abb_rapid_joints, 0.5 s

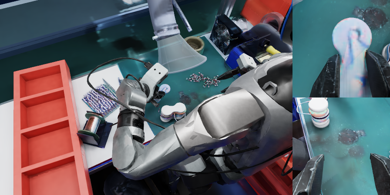R joints -2 -73 46 -28 35 -7 18, 168 -72 101, 31 82 -49, 93 -36 -1, 43. L joints -14 60 -18 -17 -21 31 -56, 240 122 81, 19 -67 -71, -95 -31 4, 22. Camera -83 324 642, 49 -23 -84, -43 -91 0
T_ROB_R: MoveAbsJ [-2.0,-72.9,45.9,-28.2,35.0,-6.7,17.5], vmax, fine, tool0;
T_ROB_R: g_MoveTo 42.9;
T_ROB_L: MoveAbsJ [-13.7,60.5,-17.7,-17.3,-21.2,30.9,-56.1], vmax, fine, tool0;
T_ROB_L: g_MoveTo 21.5;

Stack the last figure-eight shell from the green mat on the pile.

T_ROB_R: g_MoveTo 44.0;
T_ROB_L: MoveAbsJ [-12.0,65.6,-20.0,-22.3,-19.1,20.1,-65.8], vmax, fine, tool0;
T_ROB_L: g_MoveTo 0.0;
